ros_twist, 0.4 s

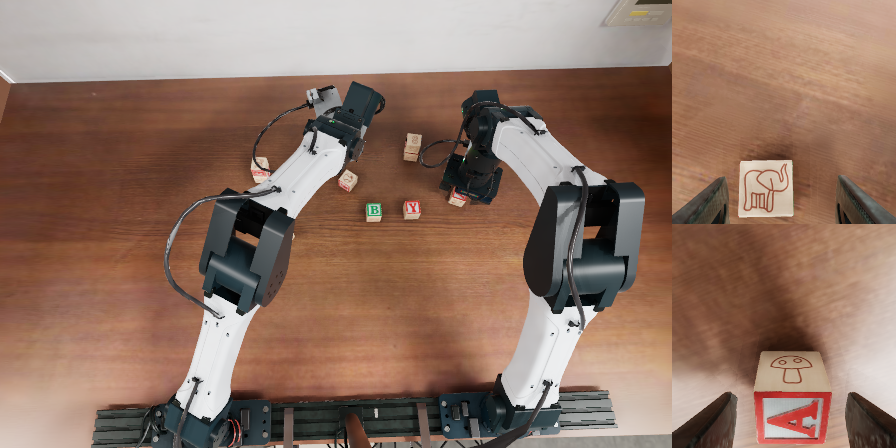R 415 -238 30, -1 0 -100, -38 -92 0, 54. L 549 34 55, 60 18 -78, 31 -95 2, 54. Camera 71 25 789, 35 0 -93, -3 -100 -1

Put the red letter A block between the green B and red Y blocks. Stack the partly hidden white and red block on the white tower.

right_twist: {linear: {x: 0.002, y: -0.002, z: -0.009}, angular: {x: 0.00, y: 0.00, z: 0.00}}
right_gripper: {position: 0.054}
left_twist: {linear: {x: 0.000, y: -0.003, z: -0.011}, angular: {x: 0.00, y: 0.01, z: -0.02}}
left_gripper: {position: 0.054}
